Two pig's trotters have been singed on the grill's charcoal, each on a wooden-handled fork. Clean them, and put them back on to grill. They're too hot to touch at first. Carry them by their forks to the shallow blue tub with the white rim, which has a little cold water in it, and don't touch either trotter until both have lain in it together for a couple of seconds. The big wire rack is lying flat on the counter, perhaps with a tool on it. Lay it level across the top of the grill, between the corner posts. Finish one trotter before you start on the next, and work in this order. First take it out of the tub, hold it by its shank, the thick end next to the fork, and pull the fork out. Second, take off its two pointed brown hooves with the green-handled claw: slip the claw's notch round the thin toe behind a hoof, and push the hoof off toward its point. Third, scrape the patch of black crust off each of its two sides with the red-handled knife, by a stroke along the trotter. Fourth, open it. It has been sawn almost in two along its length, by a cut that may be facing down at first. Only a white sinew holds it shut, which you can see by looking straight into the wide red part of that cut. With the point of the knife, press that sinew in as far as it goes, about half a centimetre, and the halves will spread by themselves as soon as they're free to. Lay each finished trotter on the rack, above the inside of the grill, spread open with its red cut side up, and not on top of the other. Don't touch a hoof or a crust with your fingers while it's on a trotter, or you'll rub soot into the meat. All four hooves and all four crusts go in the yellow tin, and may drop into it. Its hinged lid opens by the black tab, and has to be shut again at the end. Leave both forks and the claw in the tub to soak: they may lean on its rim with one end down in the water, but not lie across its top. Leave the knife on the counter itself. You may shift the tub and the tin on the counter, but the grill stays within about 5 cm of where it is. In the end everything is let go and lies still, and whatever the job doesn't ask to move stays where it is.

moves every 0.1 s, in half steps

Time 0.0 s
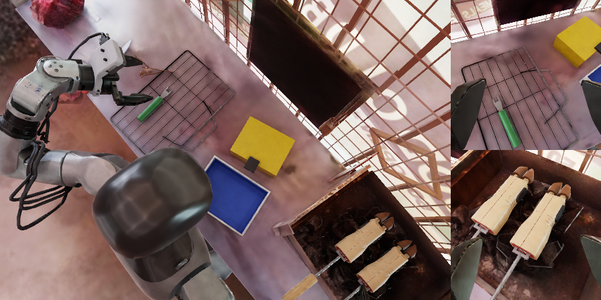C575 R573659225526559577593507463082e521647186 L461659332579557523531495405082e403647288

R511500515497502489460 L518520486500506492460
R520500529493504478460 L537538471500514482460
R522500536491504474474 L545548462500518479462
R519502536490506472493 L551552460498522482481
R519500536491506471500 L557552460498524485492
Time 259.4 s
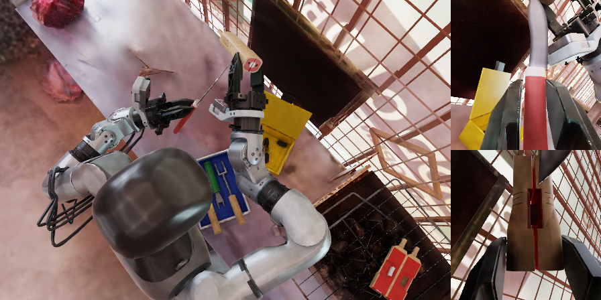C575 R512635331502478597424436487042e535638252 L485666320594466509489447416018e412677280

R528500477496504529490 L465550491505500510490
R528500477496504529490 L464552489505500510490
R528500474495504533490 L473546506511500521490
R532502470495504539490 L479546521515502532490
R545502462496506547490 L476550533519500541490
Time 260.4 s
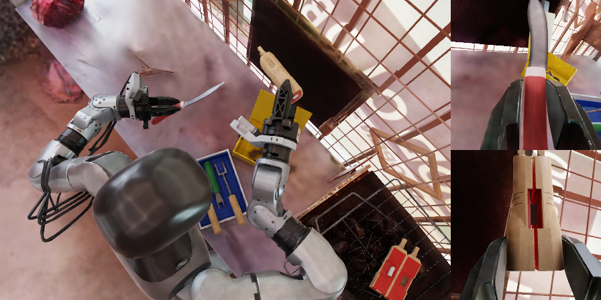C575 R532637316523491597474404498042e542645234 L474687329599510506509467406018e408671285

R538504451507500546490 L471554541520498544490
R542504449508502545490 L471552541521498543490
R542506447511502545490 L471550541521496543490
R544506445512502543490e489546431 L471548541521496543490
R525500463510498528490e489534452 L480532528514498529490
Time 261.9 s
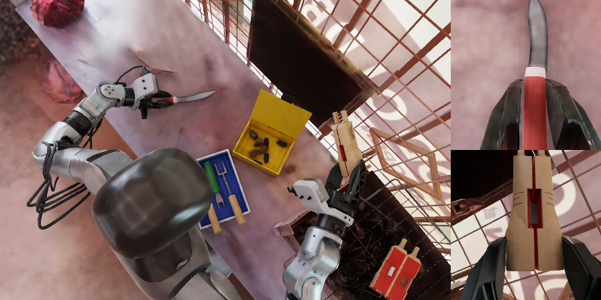C575 R561649284541503591547413482042e532661200 L465712343580557516520500402018e410669295

R525518450505504537490 L497508500
R529526440504508544490
R525518442504508544490
R518516447502510542490 L497500503
R517520448500512545490 L497500503
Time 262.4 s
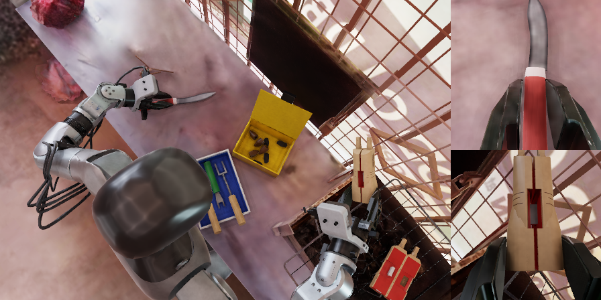C575 R567653271545515588570433476042e526662194 L465713343580558516519500402018e410670295

R510520450500514545490
R507522450498514547490
R503522452497516546490
R499522453494516546490
R497522452493518544490
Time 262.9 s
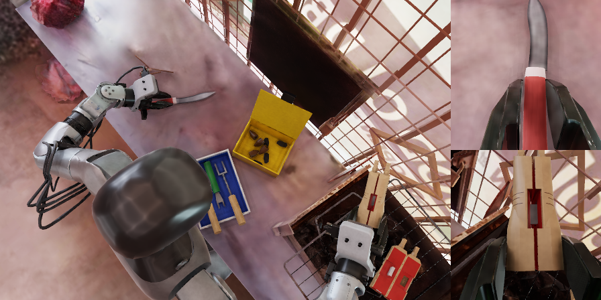C575 R570656262549530582583456467042e525661192 L465713343580558516520500402018e410670295

R496522453493518544490
R495520455493518544490
R495518455490518545490
R495520455489520546490
R493522454489520546490
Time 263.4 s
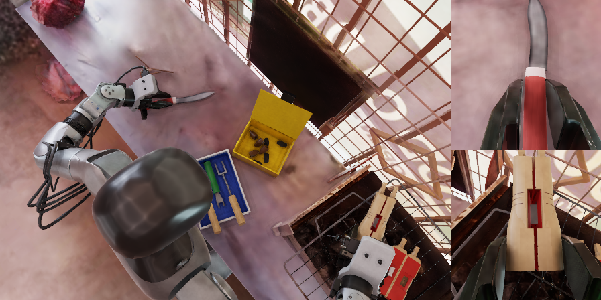C575 R569658252547551572588483455042e527655193 L465713343580558516520501402018e410670295

R492528455488518543490e497456489
R492530458488516540490e491456484
R492520476495510527490
R495518493501504514490
R497526497499500507490
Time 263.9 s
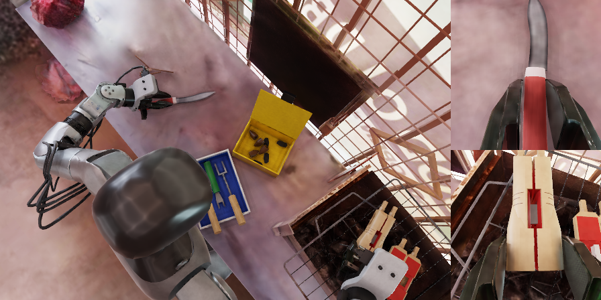C575 R568662245541564565585499447042e527649191 L465713343580558516520501402018e410670295

R499526499e482494484
R499526499e481490483
R497520503
R502510507504500498490
R497518503
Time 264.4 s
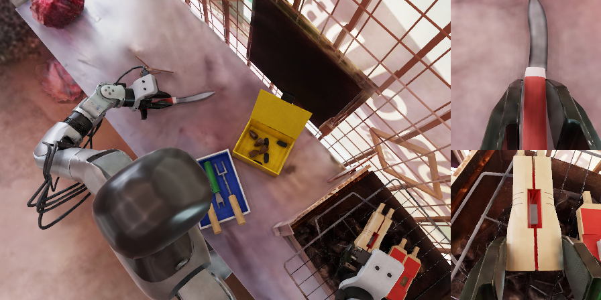C575 R568666244542564564584499446042e525649189 L465713343580558516520501402018e410670295

R497520500e488492489
R496516502e490486491
R497504503
R500496506
hold
